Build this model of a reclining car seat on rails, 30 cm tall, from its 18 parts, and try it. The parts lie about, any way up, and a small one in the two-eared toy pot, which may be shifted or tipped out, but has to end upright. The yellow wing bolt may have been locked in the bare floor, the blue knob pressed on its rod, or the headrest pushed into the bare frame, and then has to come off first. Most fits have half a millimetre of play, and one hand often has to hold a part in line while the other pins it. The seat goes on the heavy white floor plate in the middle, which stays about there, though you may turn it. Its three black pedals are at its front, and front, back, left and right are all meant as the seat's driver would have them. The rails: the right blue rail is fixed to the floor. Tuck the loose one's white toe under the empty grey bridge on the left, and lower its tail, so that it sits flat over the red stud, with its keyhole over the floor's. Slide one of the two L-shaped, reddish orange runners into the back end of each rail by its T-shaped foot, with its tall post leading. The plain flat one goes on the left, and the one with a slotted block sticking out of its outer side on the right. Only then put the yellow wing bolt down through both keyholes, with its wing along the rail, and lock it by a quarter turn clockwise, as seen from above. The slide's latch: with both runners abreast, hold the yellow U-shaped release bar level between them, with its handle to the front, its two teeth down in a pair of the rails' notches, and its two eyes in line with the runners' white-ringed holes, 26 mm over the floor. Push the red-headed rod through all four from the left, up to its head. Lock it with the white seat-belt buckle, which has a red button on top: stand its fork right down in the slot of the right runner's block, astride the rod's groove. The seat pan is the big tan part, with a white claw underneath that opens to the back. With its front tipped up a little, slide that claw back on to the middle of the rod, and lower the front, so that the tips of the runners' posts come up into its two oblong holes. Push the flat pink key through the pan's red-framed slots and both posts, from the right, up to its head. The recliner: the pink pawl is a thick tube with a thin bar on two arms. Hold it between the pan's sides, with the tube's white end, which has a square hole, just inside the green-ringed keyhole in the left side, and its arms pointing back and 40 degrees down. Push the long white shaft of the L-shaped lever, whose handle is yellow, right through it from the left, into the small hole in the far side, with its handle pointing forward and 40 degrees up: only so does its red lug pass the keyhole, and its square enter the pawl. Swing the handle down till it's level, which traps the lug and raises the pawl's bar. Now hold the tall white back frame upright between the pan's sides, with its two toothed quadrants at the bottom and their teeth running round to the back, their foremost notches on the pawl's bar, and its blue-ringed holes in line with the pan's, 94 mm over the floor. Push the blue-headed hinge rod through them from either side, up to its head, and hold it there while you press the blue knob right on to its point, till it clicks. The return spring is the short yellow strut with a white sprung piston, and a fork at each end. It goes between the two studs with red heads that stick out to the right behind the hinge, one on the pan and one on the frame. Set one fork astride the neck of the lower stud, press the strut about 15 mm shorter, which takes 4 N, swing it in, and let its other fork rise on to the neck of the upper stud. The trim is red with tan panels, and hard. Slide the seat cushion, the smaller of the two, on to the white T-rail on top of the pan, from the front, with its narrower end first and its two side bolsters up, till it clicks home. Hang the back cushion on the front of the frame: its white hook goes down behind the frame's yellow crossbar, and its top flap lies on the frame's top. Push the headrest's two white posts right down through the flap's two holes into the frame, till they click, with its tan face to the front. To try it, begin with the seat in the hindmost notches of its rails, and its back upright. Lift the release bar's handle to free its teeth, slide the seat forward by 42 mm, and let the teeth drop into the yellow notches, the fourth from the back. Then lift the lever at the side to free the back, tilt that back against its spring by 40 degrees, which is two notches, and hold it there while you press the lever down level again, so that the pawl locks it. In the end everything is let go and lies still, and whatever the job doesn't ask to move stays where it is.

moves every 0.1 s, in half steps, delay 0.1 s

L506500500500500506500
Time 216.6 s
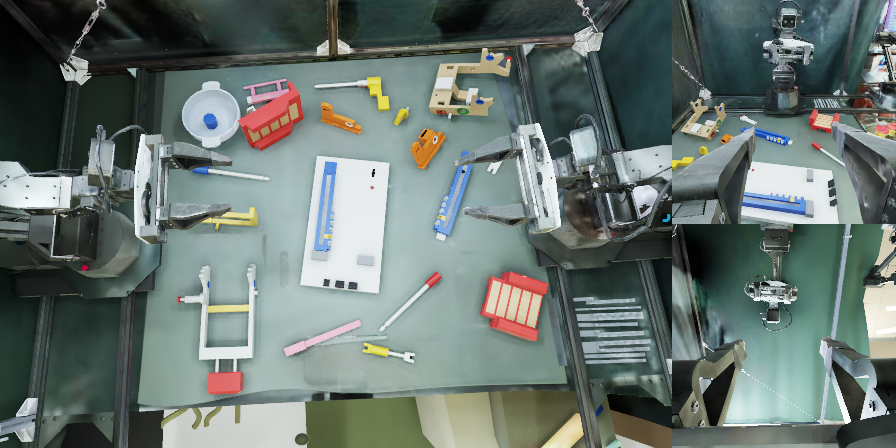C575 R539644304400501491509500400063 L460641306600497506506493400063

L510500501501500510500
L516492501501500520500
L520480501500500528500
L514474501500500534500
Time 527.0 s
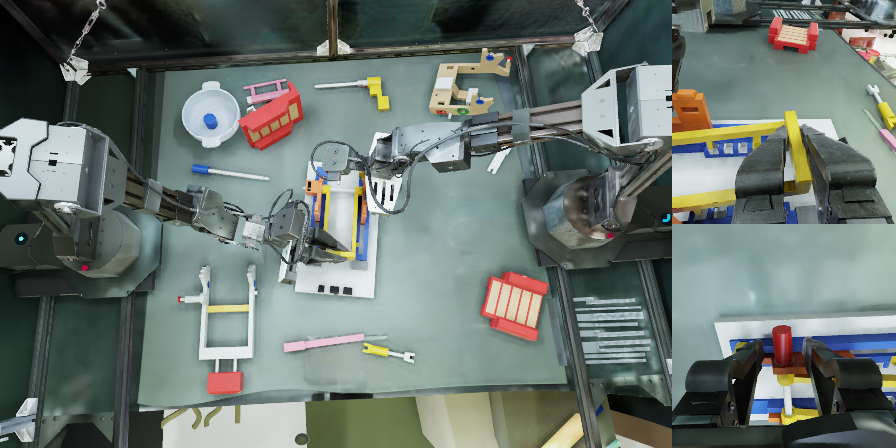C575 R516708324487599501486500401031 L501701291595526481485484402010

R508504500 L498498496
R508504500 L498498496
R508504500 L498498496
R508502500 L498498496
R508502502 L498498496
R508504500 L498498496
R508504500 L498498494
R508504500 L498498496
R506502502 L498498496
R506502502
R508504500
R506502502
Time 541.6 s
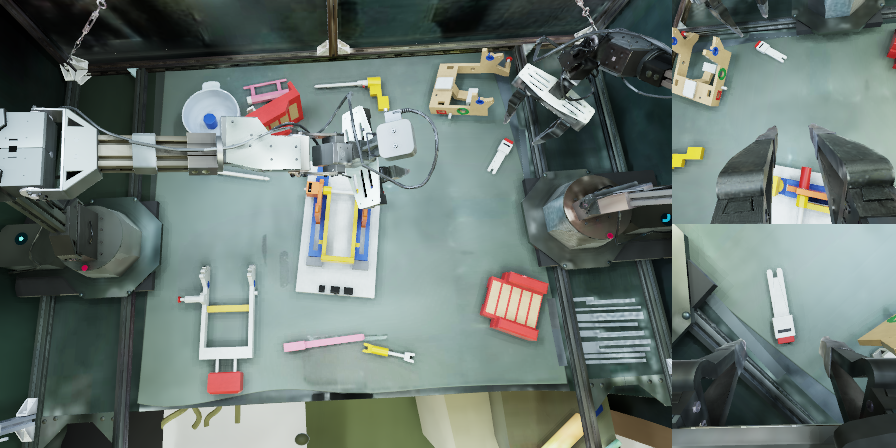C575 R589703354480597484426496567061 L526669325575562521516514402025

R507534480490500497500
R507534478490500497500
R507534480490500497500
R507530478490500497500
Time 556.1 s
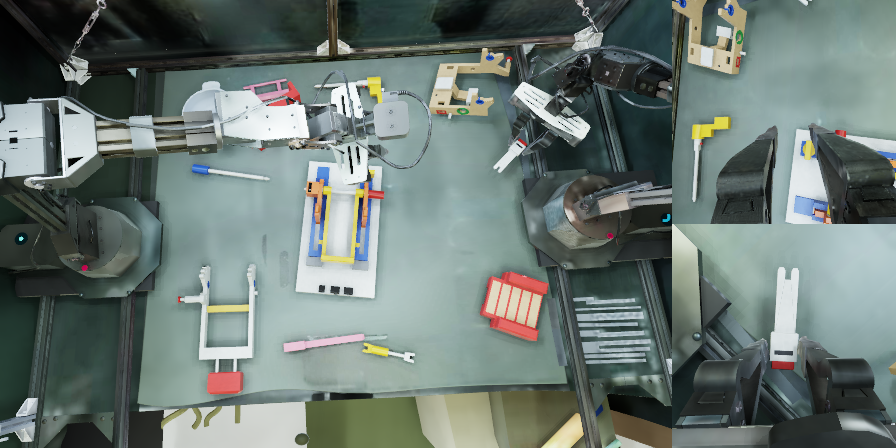C575 R589705349481596482423497564024 L515674338559577523508523403025

R480450529512482501490 L460510536499508522500
R474444536516478503490 L456510531499512524500
R474446536518478503490 L460506526497512522500
R472442532518478503490 L458506525495512522500
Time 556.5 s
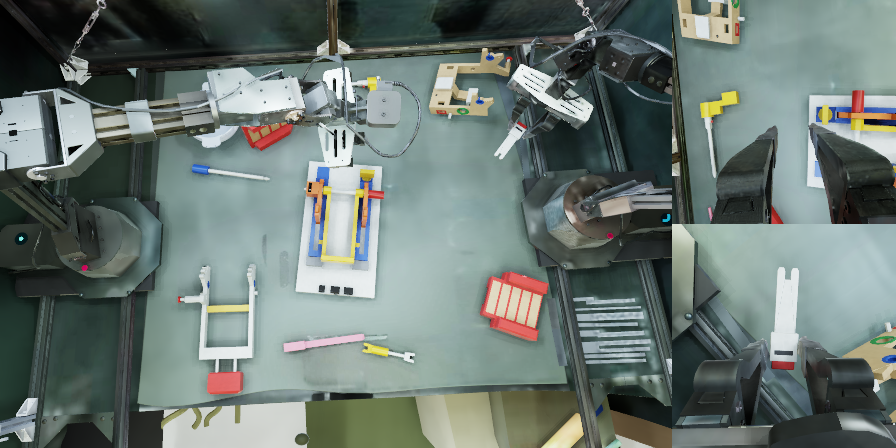C575 R585696354482598488417491555024 L507675344548585520499523403025

R470434534520476501490 L455504521493516522500
R470438530518476501490 L459504517493516520500
R468436528520474503490 L457502513489518519500
R464432530524474503490 L455500509487524519500
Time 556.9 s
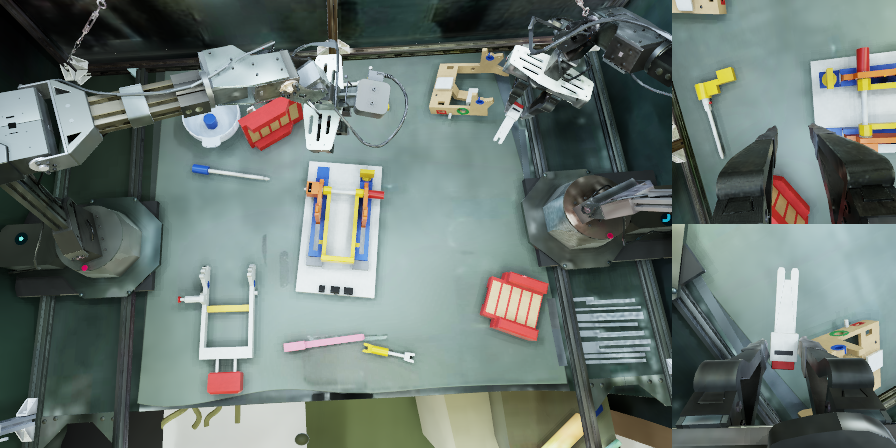C575 R580686359482598496411485542024 L500676348538592512485518403025

R470442524520478503490 L465498508489518513500
R460462528522476503490 L464500504487522513500
R450478535524472505490 L460500499483528513500
R435494538528468508490 L454514497479534511500
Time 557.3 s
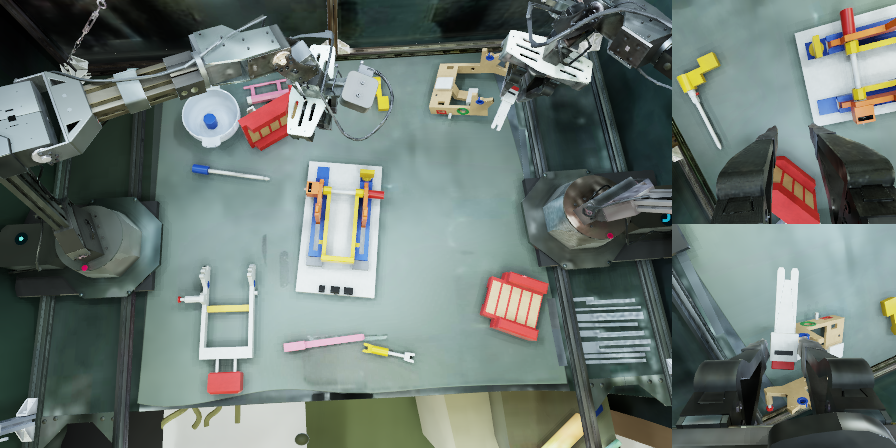C575 R574678363479598506406478526023 L492676349530595499469509405025

R429506542528466508490 L456526499477534509500
R426512537530466508490 L458538495476534504500
R422512533530466508490 L461544490474534504500
R420512529528466508490 L461544486472532500500
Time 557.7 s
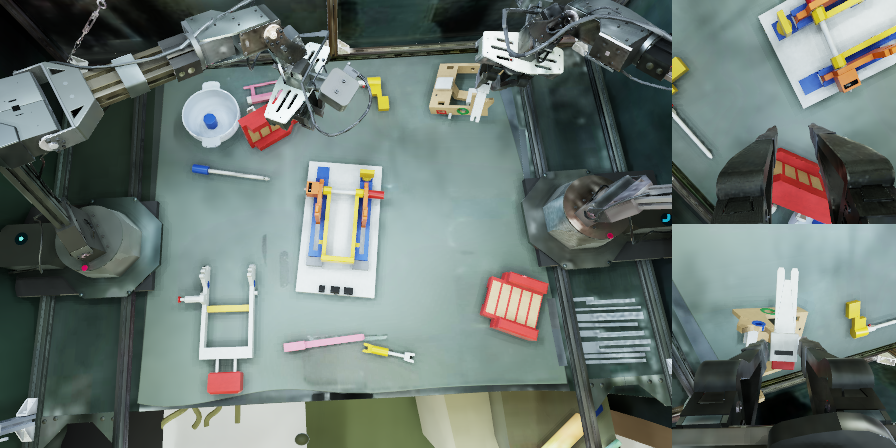C575 R562680368472595517404471502023 L486680349525595482448497414025

R420510525528466508490 L461542482470532496500
R419508519527468510490 L463538482470530492500
R415504517529468510490 L465534482471530490500
R413504511529466510490 L469528480471530484500
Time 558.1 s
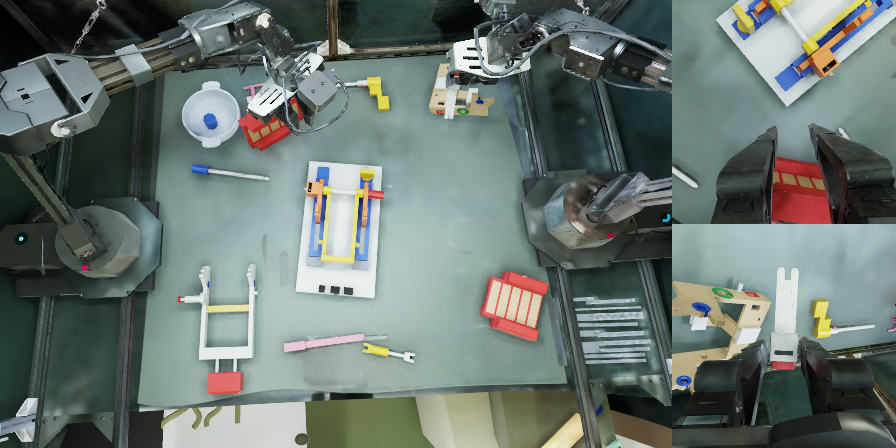C575 R548682371463590525408468478023 L480686348524590463432489428025

R413504507529466510490 L469524480471528482500
R414500501527466512490 L471518480471524478500
R412500495527468512490 L475514480471522476500
R413500489527468512490 L479508483474520472500
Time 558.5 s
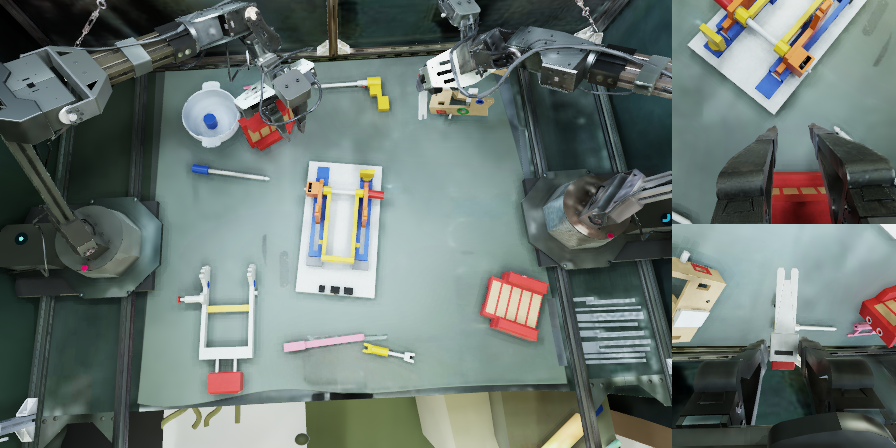C575 R534684370452583530417468455023 L476689347528580447419491442025

R411496484529466512490 L479504485476520472500
R413494479529466514490 L485504485479514477500
R413492477529468516490 L487504485483510483500
R416492469529468516490 L493502486489504491500
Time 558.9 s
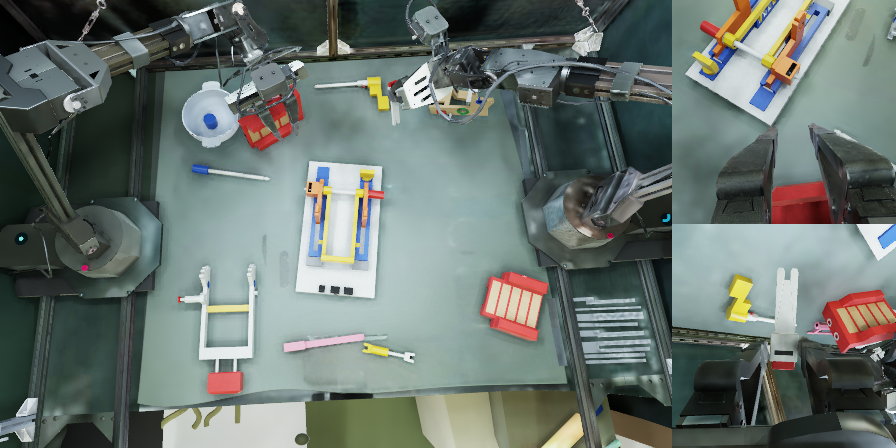C575 R520684366440573532430472434023 L473689347534570438413499451025

R418492463527468516490 L495502486490502497500
R443494474519478509490 L497504488492502500500
R448494471517480511490 L495504488494502500500
R440490466521476513490 L497504488
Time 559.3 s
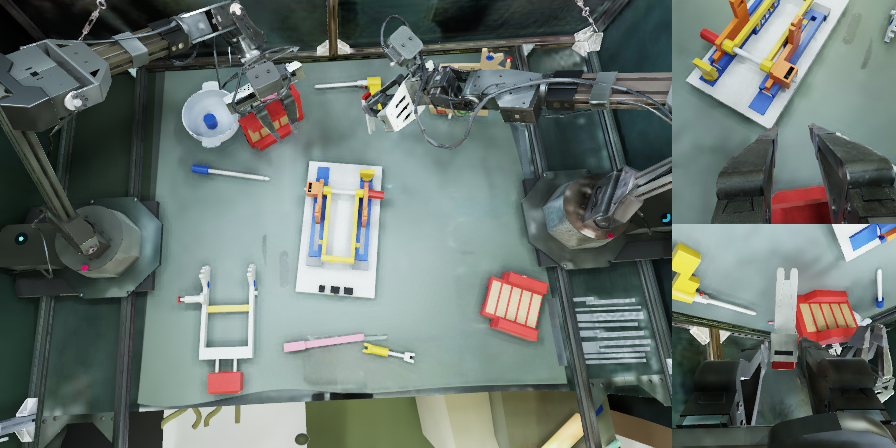C575 R509684361431565531443477421023 L473689346535569436412499452025

R450492469517480511490 L497502490
R448492461517480511490 L497504490
R443490454521478513490 L497502488
R452490461515482513490 L497502488
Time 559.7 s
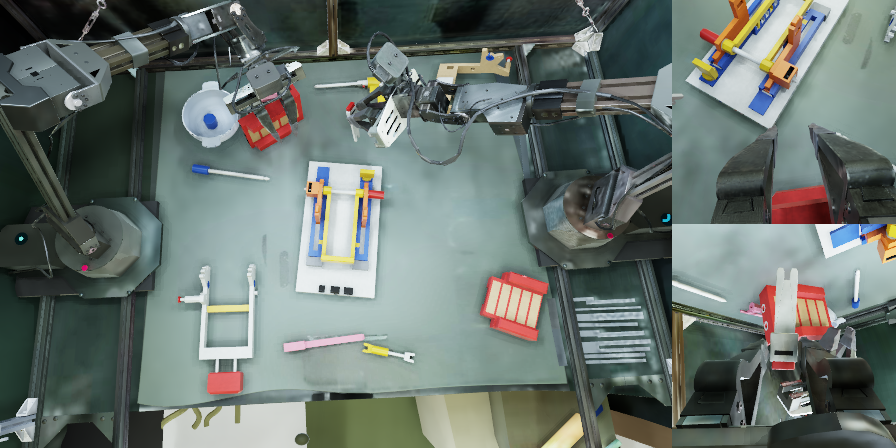C575 R500683354423557527457485411023 L473689346535569436412499452025

R453486455513484515490 L497502490
R449484451517480517490 L497502488
R457486457515482515490 L495502490494500500500
R457488449517480515490 L497502490
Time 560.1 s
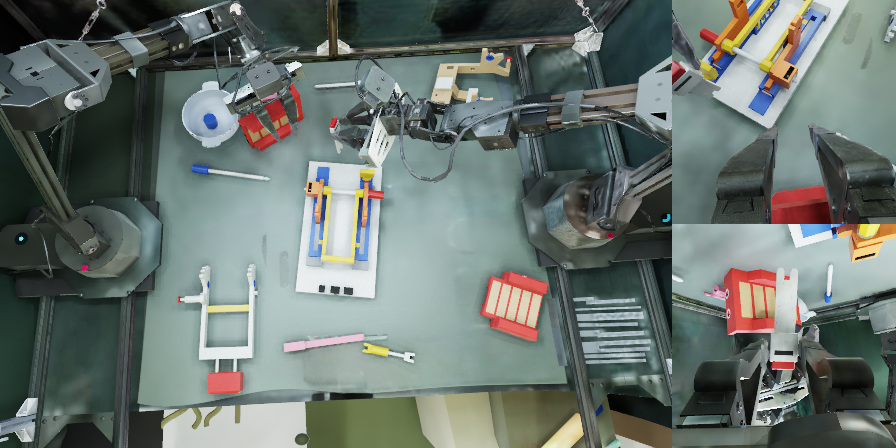C575 R493682345416549522469489406023 L473689346535569436413499452025

R455486443519478517490 L497502488494502500500
R463486450517482515490 L495502488
R467488450515482515490 L495504490
R471492452513484513490 L495504488
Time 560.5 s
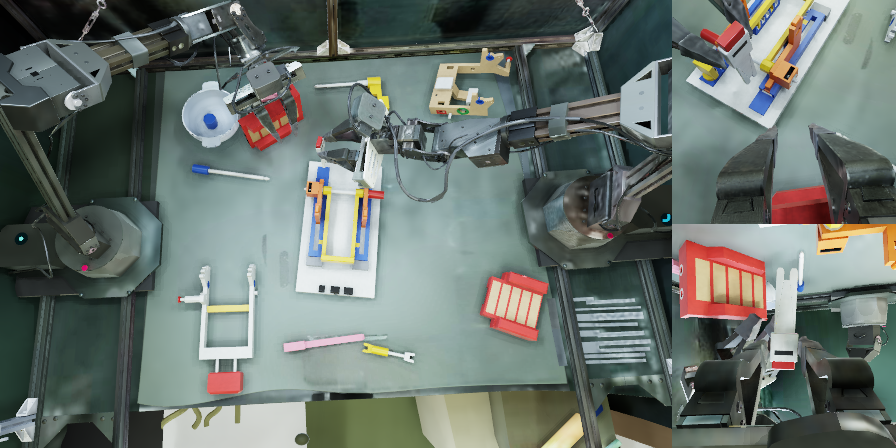C575 R487681336410540516481496402023 L473689346535569436413500452025

R475494454511486513490 L497502490
R480494463509488511490 L495504488494502502500
R486502473507490508490 L497502492
R489508479506492506490 L499502492
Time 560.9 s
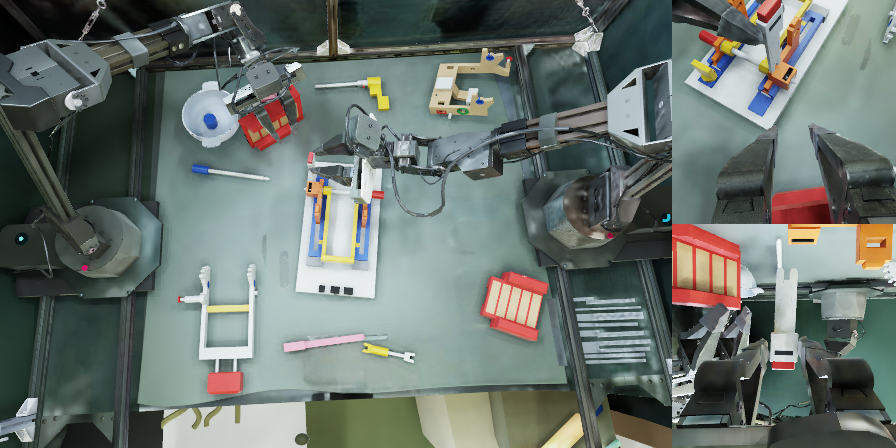C575 R483681329406533511488501401023 L473689346535568436412499452025

R491510481506494504490 L499502492
R493510482504496504490 L498502494
R495508488504496504490 L498502494
R499510492 L498502494
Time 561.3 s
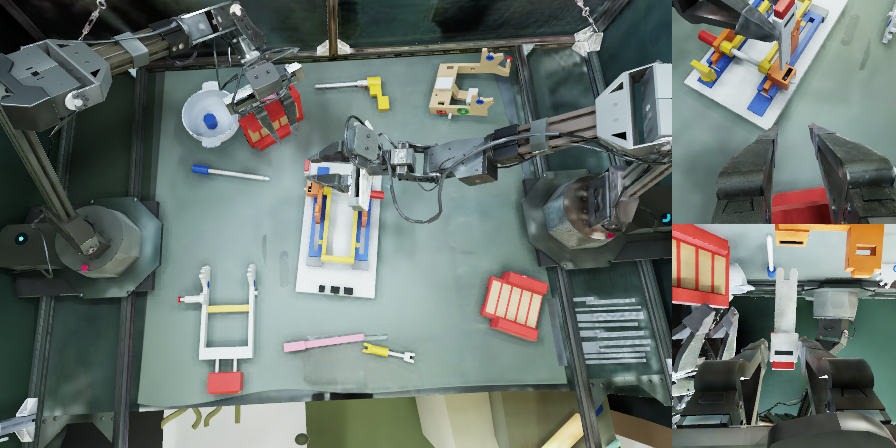C575 R482682327405531509491503400023 L473689346534568435412499452025

R500514498 L499502492
R502516498 L499502492
R502512500 L498502494
R502506500 L499502492
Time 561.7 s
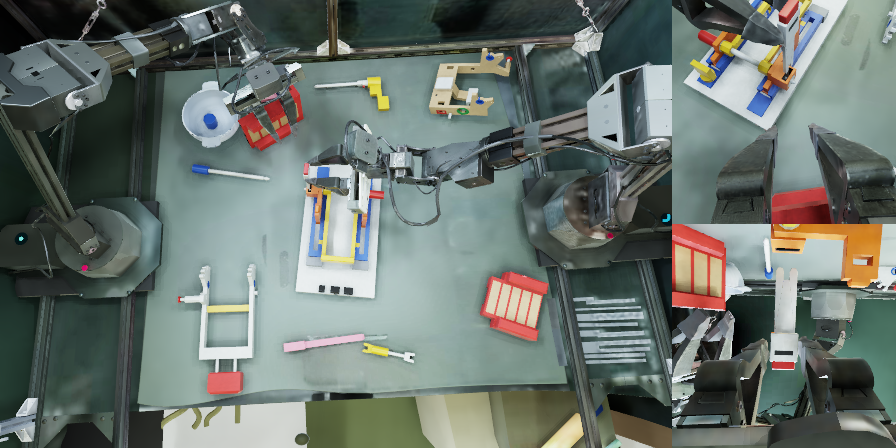C575 R481684326405530509492503400023 L473689346534568435412499452025

R502504498 L499502492
L499502492
L499502492
L498502494
R504502500 L499502492
L498500496
hold
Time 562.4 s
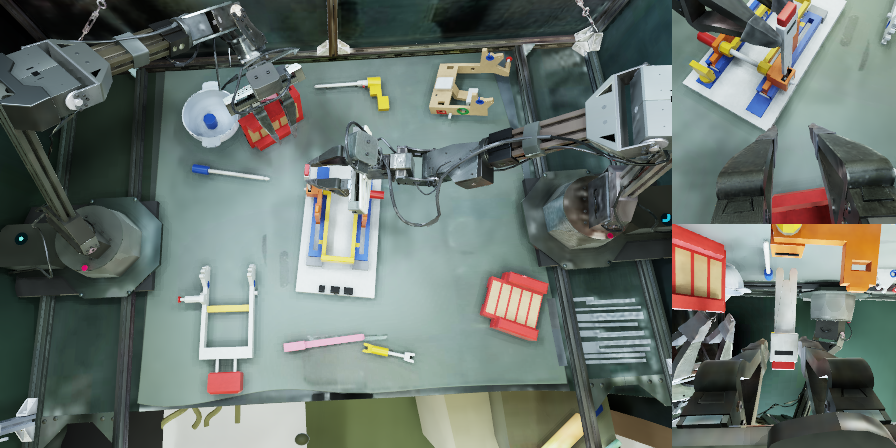C575 R482685326405530508492503400023 L473689346534568435412498452025

hold
hold
L500500496
L498502496
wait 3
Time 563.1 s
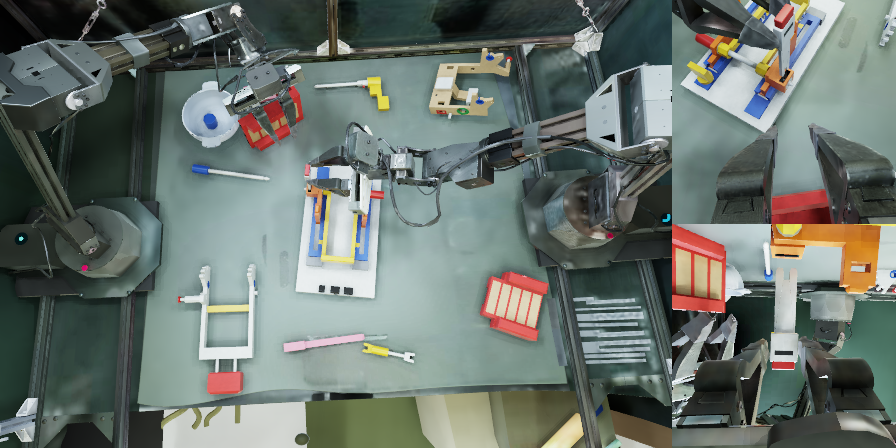C575 R482685326405530509492504400023 L473689345534567434412498452025

hold
R498502500
R500508502
R500510500
R498512500
R498512502
R500512502
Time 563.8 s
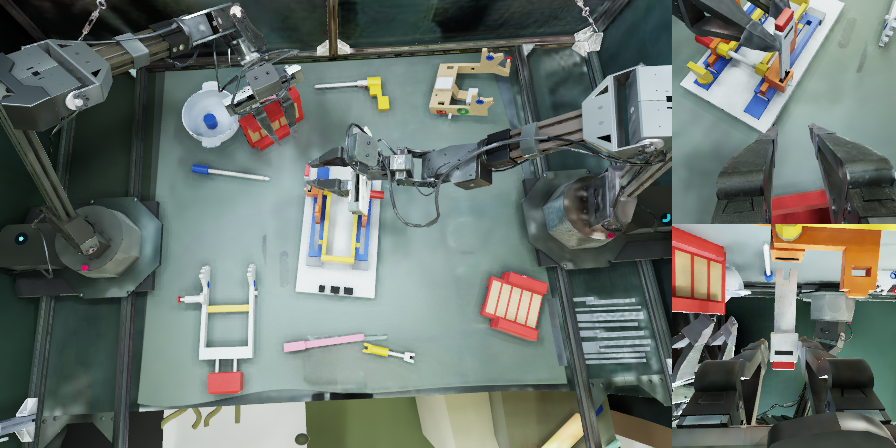C575 R482686326405530509492503400023 L473689345534567434412498452025

R500510500
R500508500
R500504500
hold
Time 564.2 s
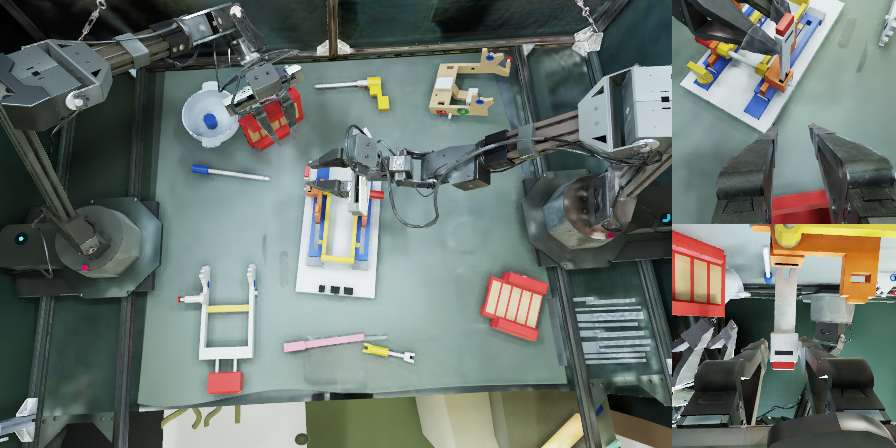C575 R482687326405530508492503400023 L473689345534567434412498452025

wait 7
R500502500
R500508500
R500510500
R500510500
R500508500
R500508500
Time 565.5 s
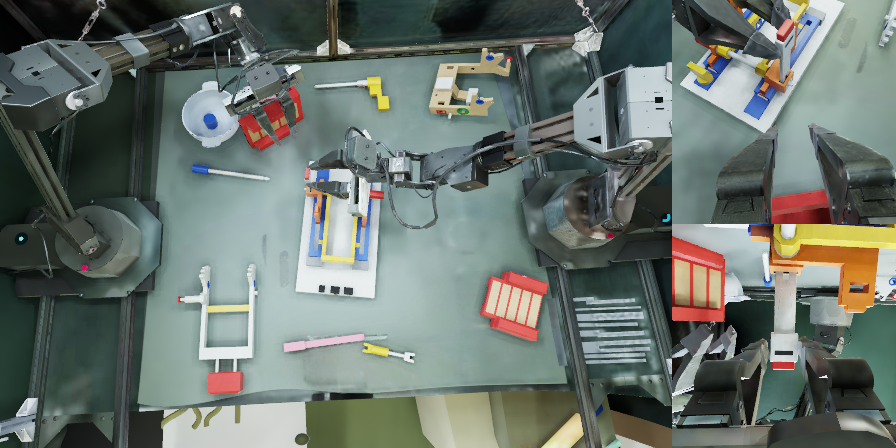C575 R481689326405530508492504400023 L473689345534567434412498452025

R500506502
hold
hold
hold
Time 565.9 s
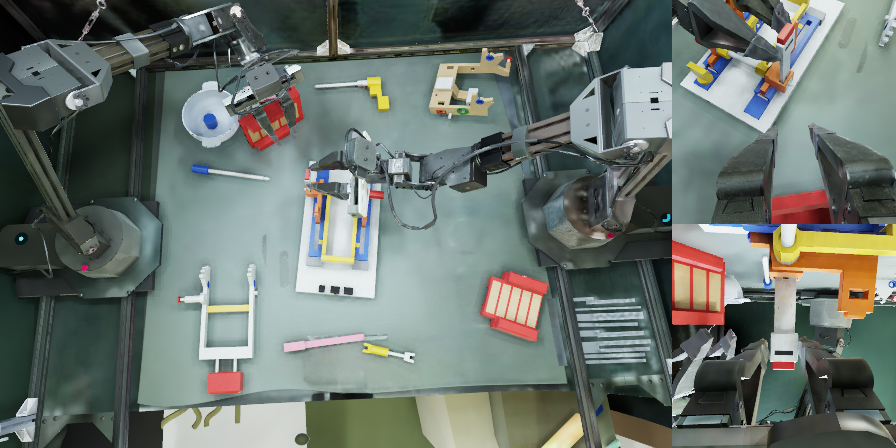C575 R481689326405530508492504400023 L473689345534567434412498452025

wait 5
R500502500
R500506500
R500508500
R500510500
R500510500
R500512500
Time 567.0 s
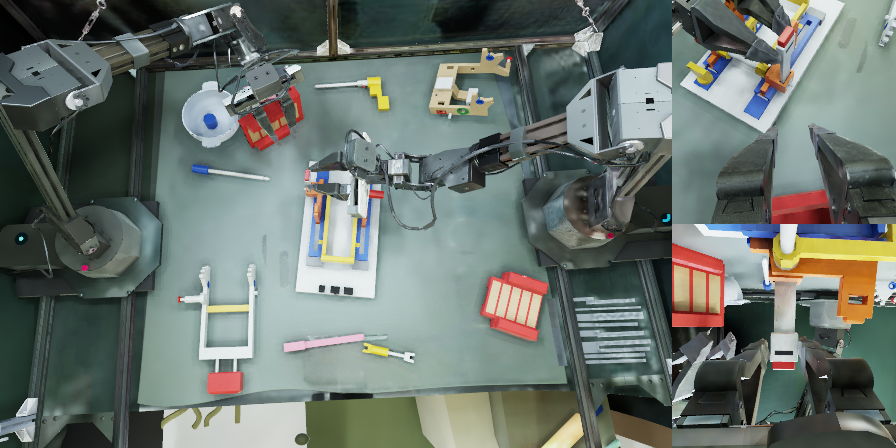C575 R481690326405530508493504400023 L473689345534567434412498452025

R502516500
R502518500
R504522502
R504524502
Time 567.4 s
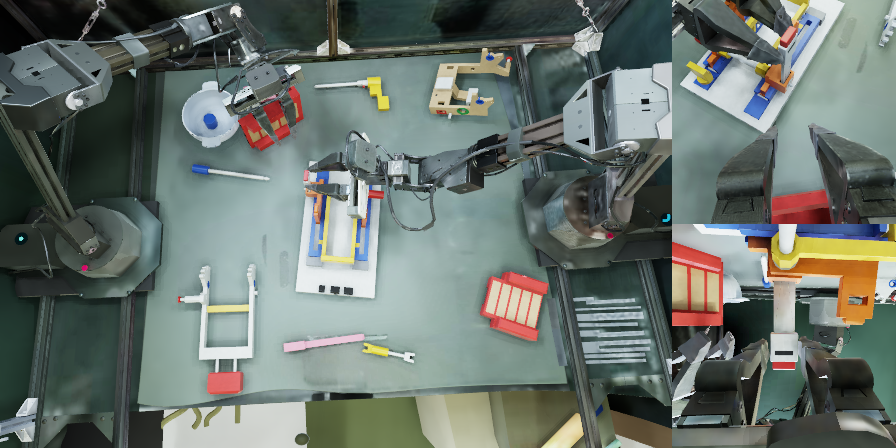C575 R481690326404528508493504400023 L473689345534567434412498452025

R504522502
R506522502498502494490
R506524502499502492490
R506524502499502492490
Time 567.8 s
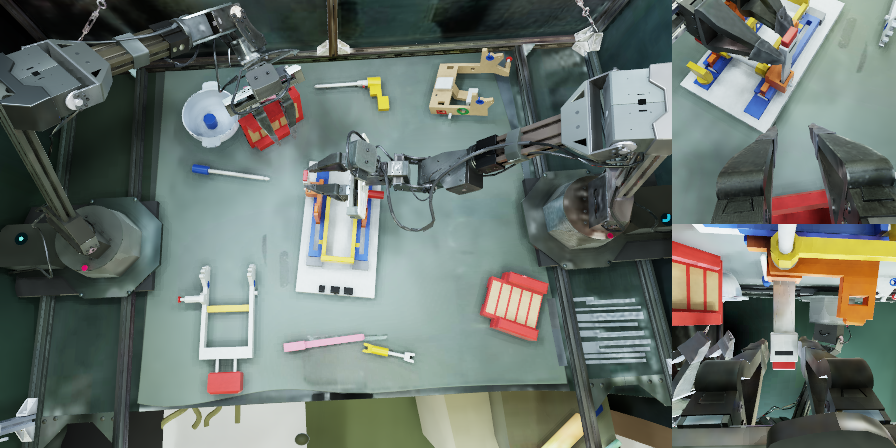C575 R481690326404527508492503400023 L473689345534567434412498452025

R504522500498500494490
R506522502498502494490
R506522502500500492490
R506522500500500492490
R506522502498502494490
R506522502498502494490
R506522502498500494490
R506524502500500492490
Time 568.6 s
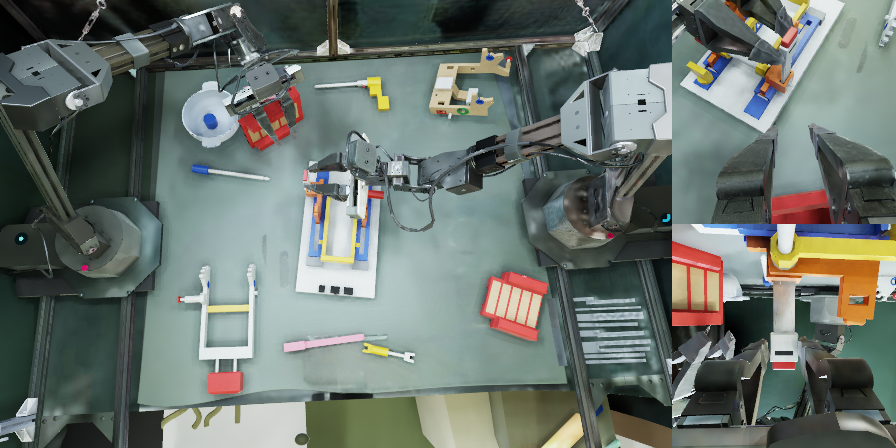C575 R481690326404527508492503400023 L473689345534567434412498452025

R506522502500500492490
R506522502499502492490
R506514502500500498490
R506506504500500504490
R504502504500500506490
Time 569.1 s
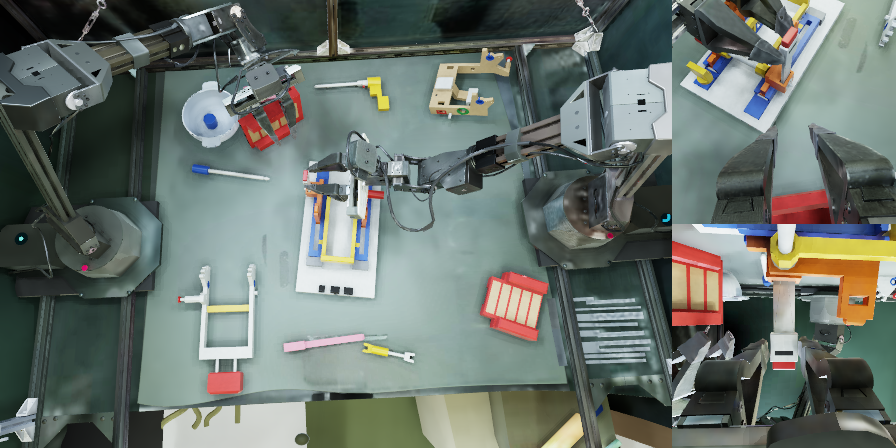C575 R481690326404526508493504400023 L473689345534567434412498452025

R504498504500500506490
R502498504
R502502506
R500502506
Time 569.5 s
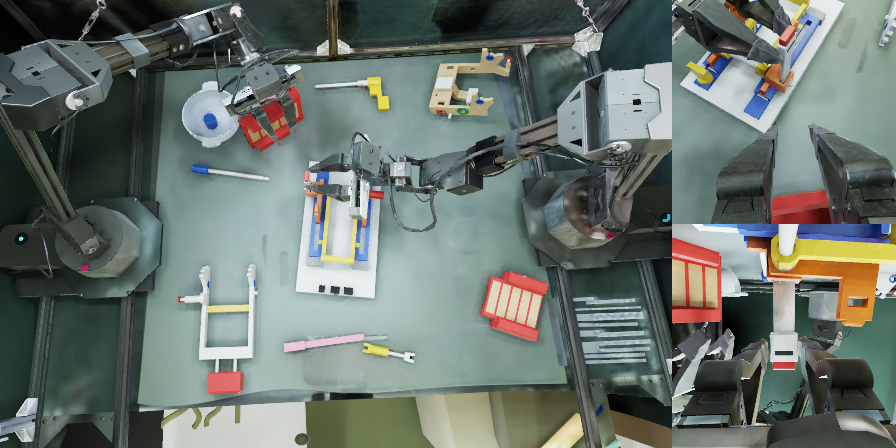C575 R481690326403523507493504400023 L473689345534567434412498452025

R500504504
R502508504
R502510504
R502512506
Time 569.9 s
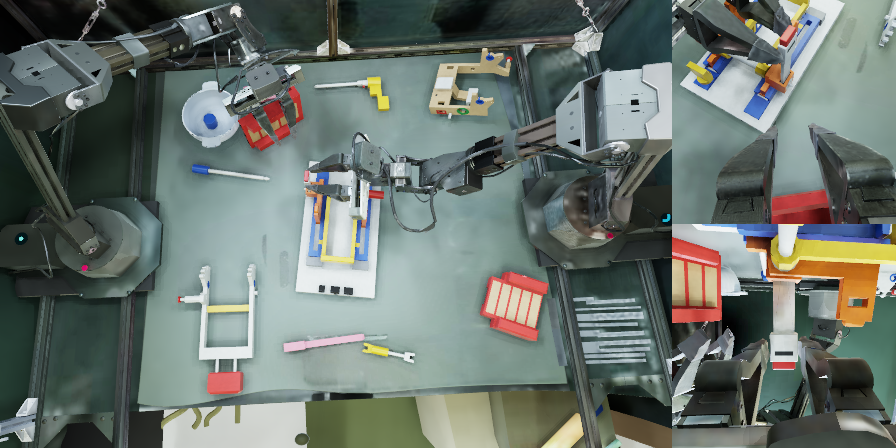C575 R481690326403522507493504400023 L473689345534567434412498452025

R502514506
R502514506
R502510504
R502514504
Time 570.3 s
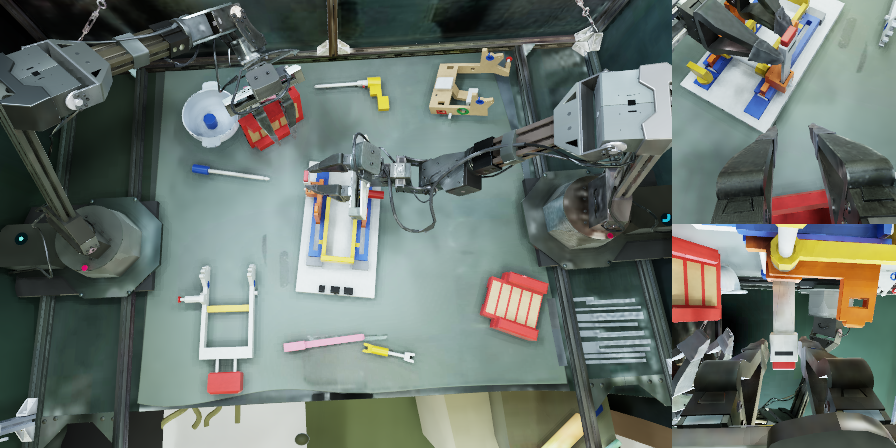C575 R481690326403521507493504400023 L473689345534567434412498452025

R502512504
R502512504
R504512506
R502512504
R502512506
R502512506
R502508504
R502506504
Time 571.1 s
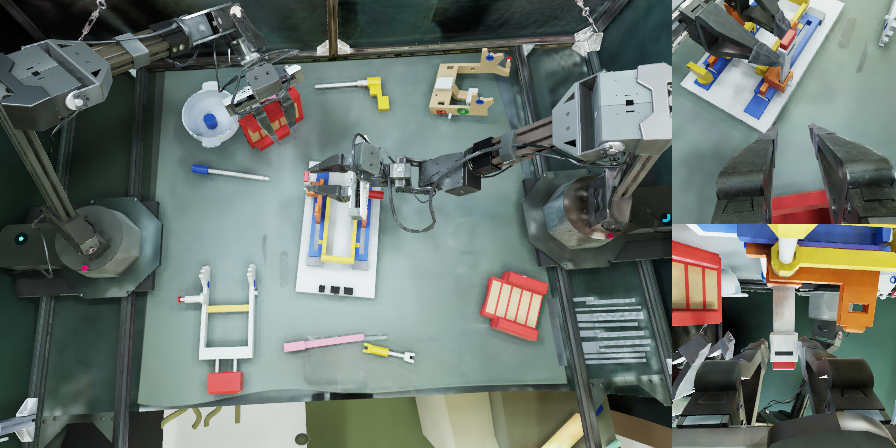C575 R481691326403522507493504400023 L473689345534567434412498452025

R502506504
R500504504
R502506502
R502506504
R500504504
R500504504
R502506504
R502504504
R500504504
R502506504
R502504504
R502506504
R500508504
R502512504
R502512502
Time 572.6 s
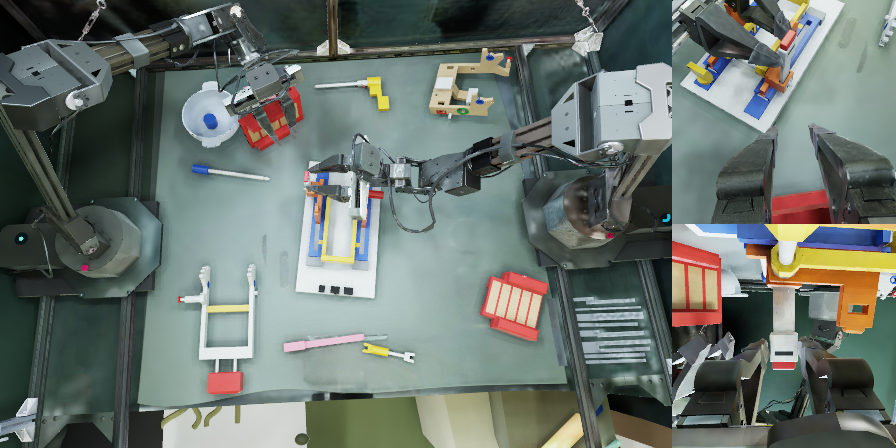C575 R481691326403522507493504400023 L473689345534567434412498452025

R502514502
R502516502
R502514502
R502514502
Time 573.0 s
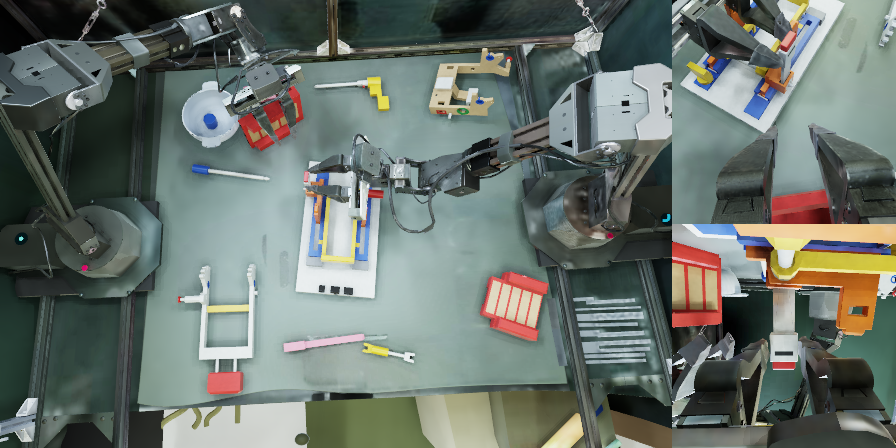C575 R481692326403521508493504400023 L473689345534567434412498452025

R502514502
R502514502
R502512500
R502514502
R502512502
R502512502
R502512502
R502512502
R502512502
R502512502
R502512502
R502510502
R502510502
R502510502
R500506500500500498515
R500502500500500500515
R500502500500500500512
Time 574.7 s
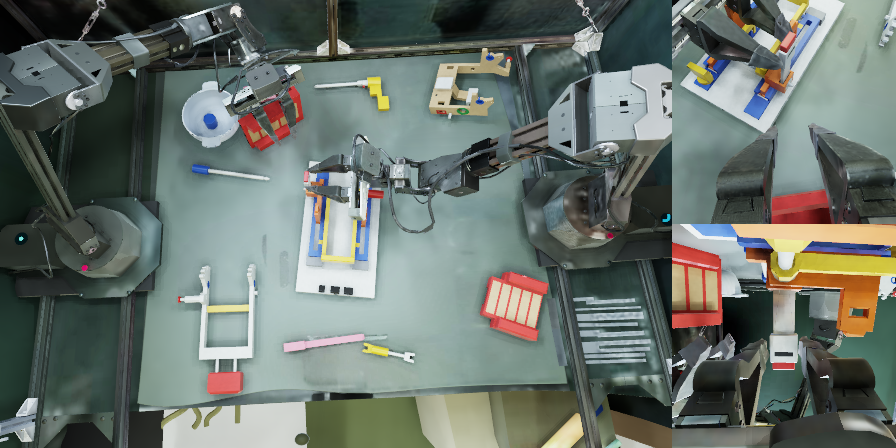C575 R481693326403522508493504400035 L473689345534567434412498452025

R498494500
R498496500
R498496500
R500496500
R500496500
R500496500
R500496500
R500496500
R500496500
hold
R498494500
R500496498
R500496500
R498494500
R498496500
R500496498
R500496500
R508490499
R516482497
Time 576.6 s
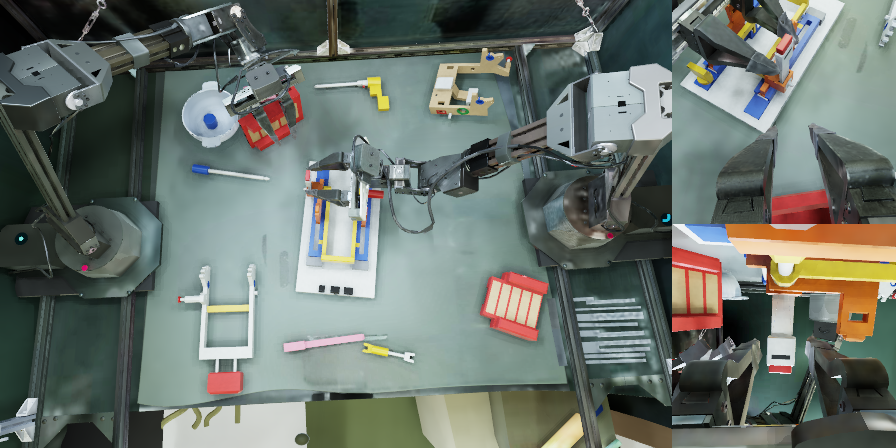C575 R481693326403522508493504400036 L473689345534567434412498452025

R532464498
R544448497
R542454509502502494500
R533468522503504488500
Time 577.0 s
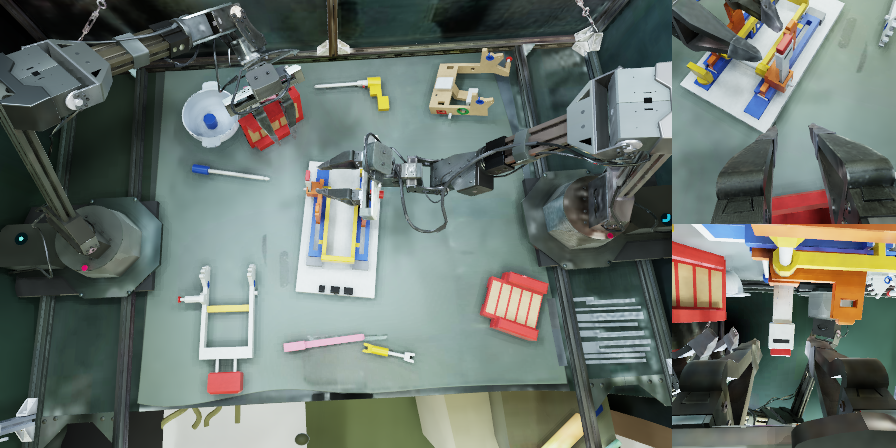C575 R488689326403524508493504400036 L473689345534567434412498452025

R519490543503508476493
R508504557506510468493
R504510564506512464500
R504502568506512466500
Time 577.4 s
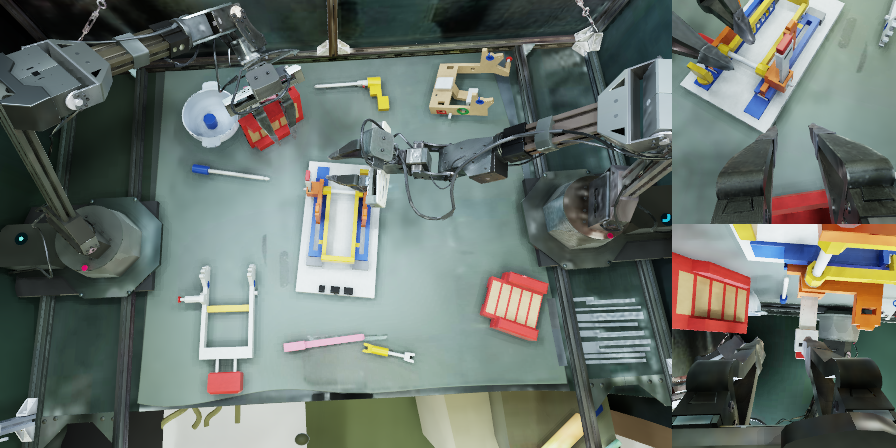C575 R492692334411543514489509401030 L473689345534567434412498452025

R510496567504512466500
R516494565502512464500
R522486564500510466500
R526482560496512466500
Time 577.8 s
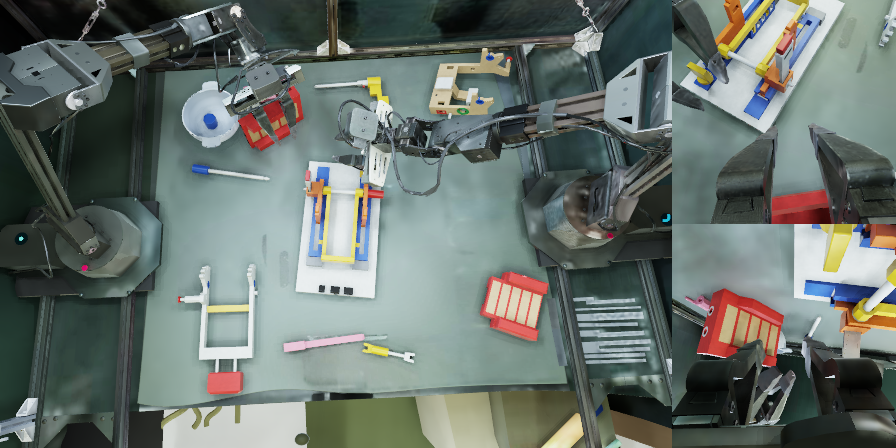C575 R496696346425563521486515402030 L473689345534567434412498452025

R534474558496512466500
R542472561502510462500
R551466557500508462500 L504502500504498504500
R553462551496508466500 L506506500505496510500
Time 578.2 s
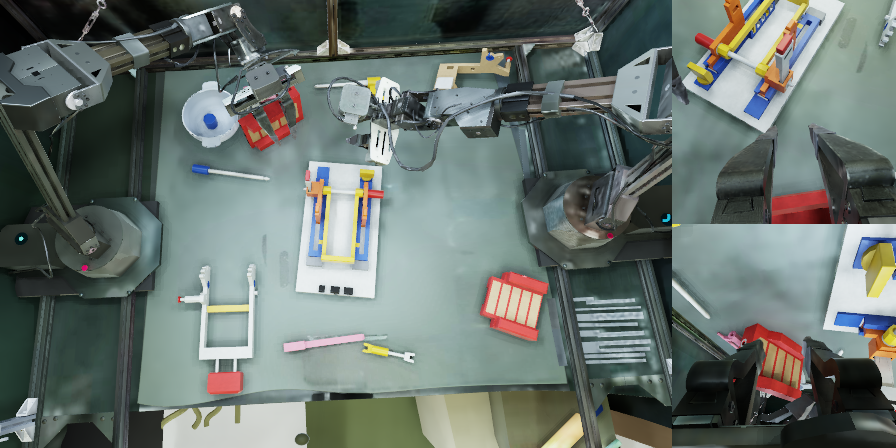C575 R505696355446581523483516403030 L472690345534568435412497452025

R559470546494508466500 L512508501513492519500
R562480542492508465500 L520508501520490525500
R562494538492508465500 L528502504526486526500
R562506536490508467500 L532496506529486524500
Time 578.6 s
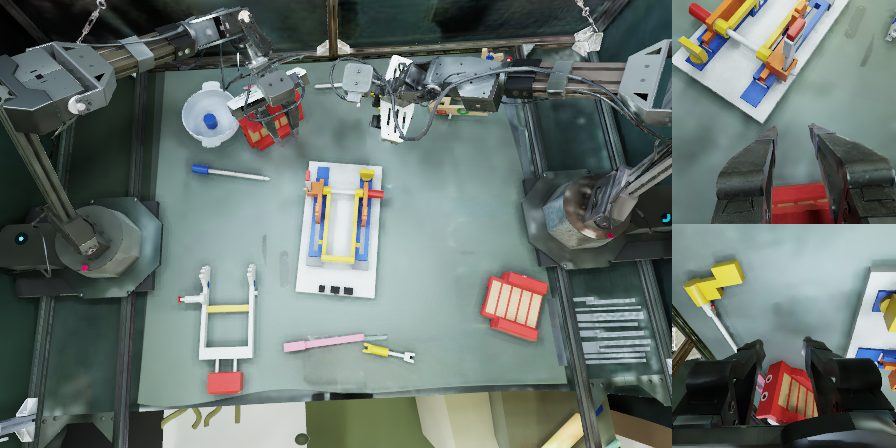C575 R517695362467592521482516403030 L474693346527578443418488445025

R539506524493506478500 L524490507521490513500
R543508525493506478500 L528486508523488511500
R553512523490506471500 L531482514529482514500
R537506518493504480500 L529482510524488507500
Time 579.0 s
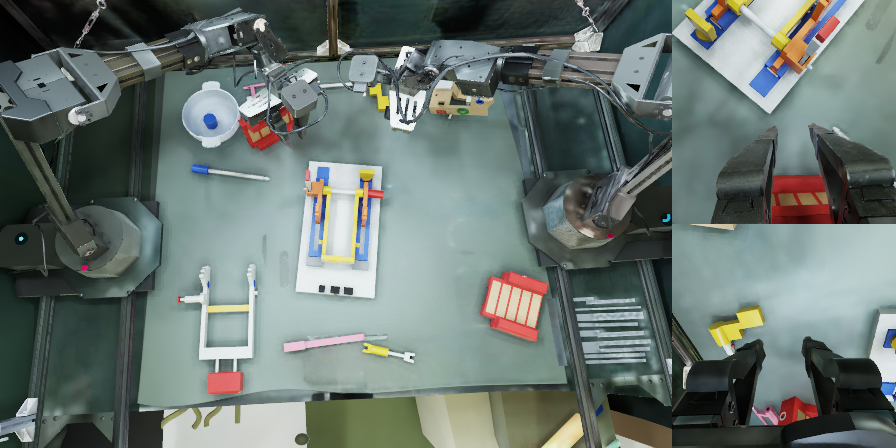C575 R527699366485598516481513403030 L477693347521587456426485435025

R545504523491506477500 L534476508526488506500
R553506519490506473500 L539472516530480506500
R569506520484508467500 L551464515534476504500
R573502523484508465500 L558458510536476500500
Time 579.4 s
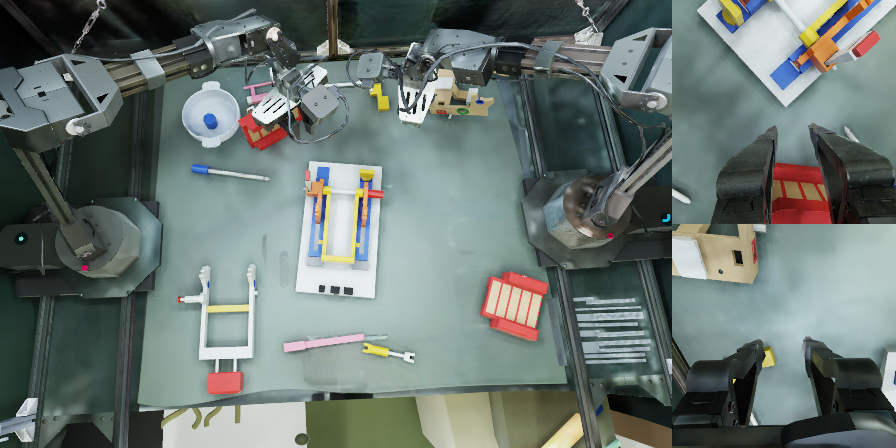C575 R538702369503600509478510403030 L483691349519594472435491425025

R573498519482508465500 L562450510536474494500
R571494514482508465500 L566444508537474490500
R569490510480508467500 L572450506535472484500
R570486508480508469500 L578460501533474480500
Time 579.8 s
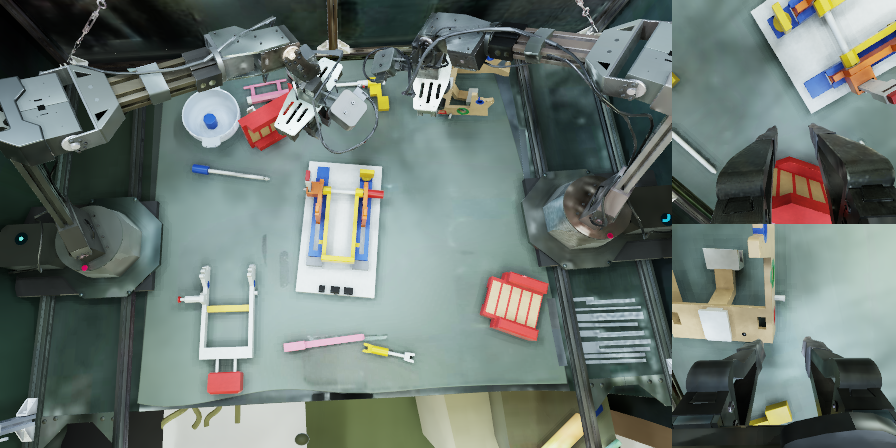C575 R552702371525597497474504403030 L492686349523597494450507414025

R552484507483506477500 L585472493532476474500
R536484508489504483500 L591480488530478468500
R516488505495502492500 L563486492519488477500
R504490504 L557494480515492479500
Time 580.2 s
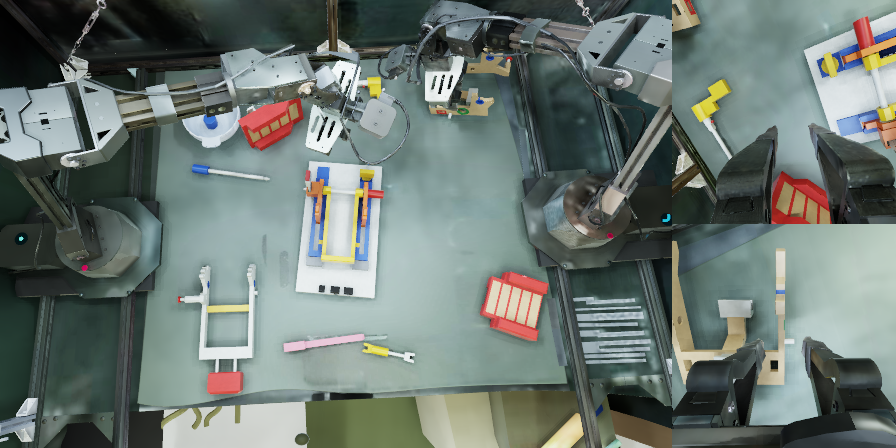C575 R560701371536592488471499404030 L506683347537592513465527410025

R498492504 L564498476514490475500
R496490506 L558502474511492477500
R496492504 L561502458509498477500
R496492504 L563500454508498472500
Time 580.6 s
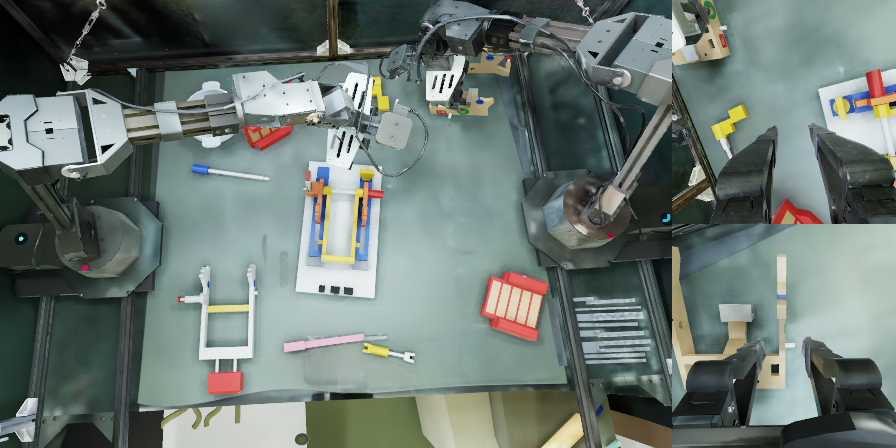C575 R560701371537592488470499404030 L515682344548585522476537410025

R496492504 L561498454506498472500
R498492506 L560496444504502472500
R496492504 L558494438502504472500
R496492504 L556494435500504472500
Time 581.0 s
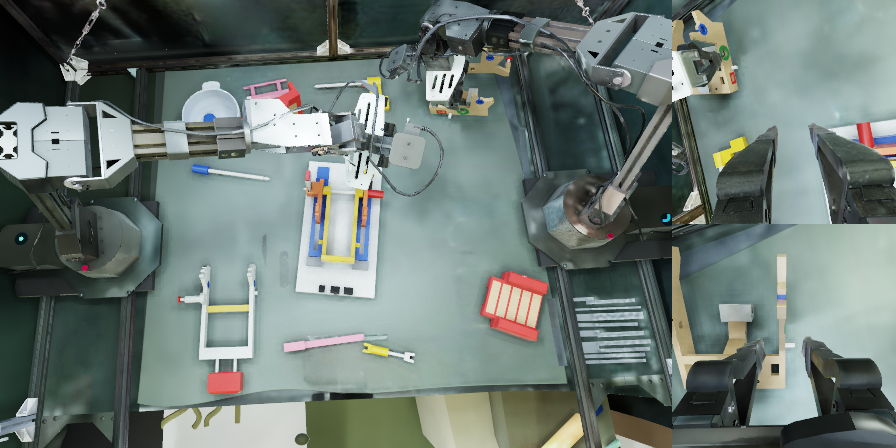C575 R560701371537592488470499404030 L525681335562575524484541410025

R498492506 L550492433500506476500
R498492506 L540496440499508480500
R496492504 L533498448497508484500
R496492504 L527498458497506486500
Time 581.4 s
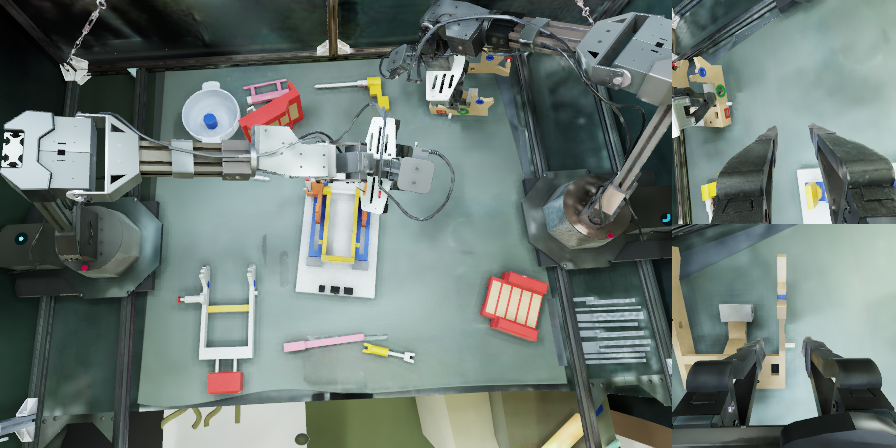C575 R560701371537592488470499404030 L533679325572567520487541410025

R496492504 L520500465499506488500
R496492504 L514502471500506492500
R496492504 L511500477500504494500
R496492504 L509500477498504494500
